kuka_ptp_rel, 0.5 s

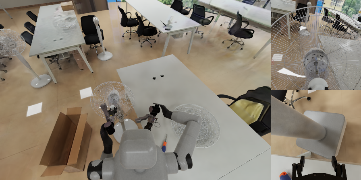R joints 79 40 -104 -88 40 28 74, 287 -91 82, -52 36 -77, 85 24 -46, 66. L joints -1 4 7 -127 -41 52 42, 500 194 228, 91 2 -41, 13 -96 25, 32. Camera -107 5 1189, 65 -3 -76, -9 -100 -3

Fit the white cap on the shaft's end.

R: PTP_REL {A1 9.29, A2 5.09, A3 -12.58, A4 -22.07, A5 -19.78, A6 -4.89, A7 -4.57}
R: GRIP(65.2)
L: PTP_REL {A1 -0.34, A2 3.21, A3 1.26, A4 0.07, A5 -4.23, A6 -2.03, A7 2.96}
L: GRIP(21.7)
